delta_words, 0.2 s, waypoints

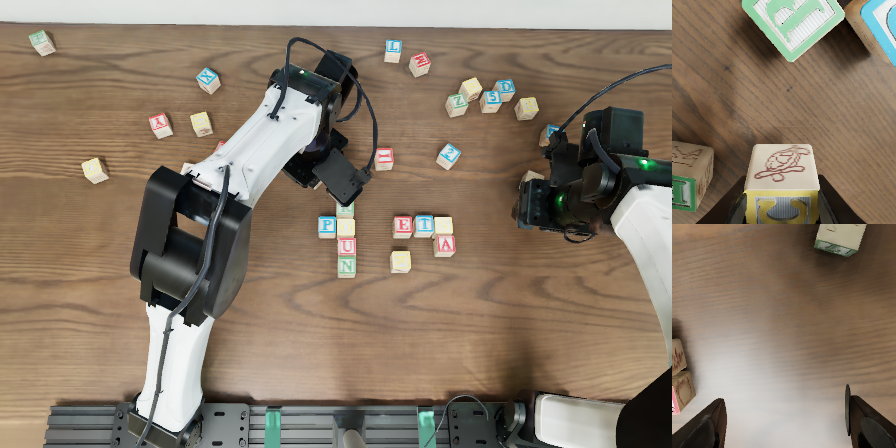R 322 674 250, -3 97 22, 99 6 -11, 55. L -23 729 342, 2 100 4, -65 4 -76, 29. Camera 787, 2 95 32, 100 -2 0

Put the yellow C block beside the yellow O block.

R right 21 up 9 away 37 cw 14 tipleft 3 close 1 L right 14 up 51 tipaway 4 ccw 1 tipright 2 close 15
